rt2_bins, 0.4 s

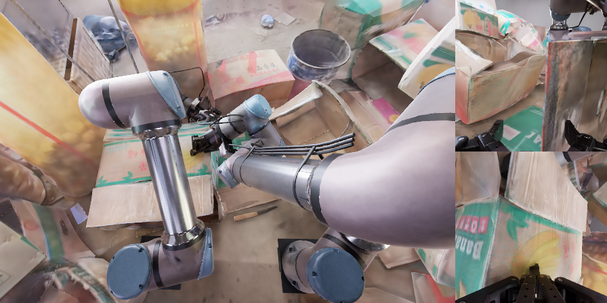R 366 146 316, -16 74 -65, -15 64 76, 0. L 555 60 169, -52 -81 -27, -84 54 0, 88. Camera 75 0 941, 43 2 -90, 2 -100 -2

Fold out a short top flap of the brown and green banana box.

0 128 128 128 128 128 128 255 128 128 128 128 128 128 0
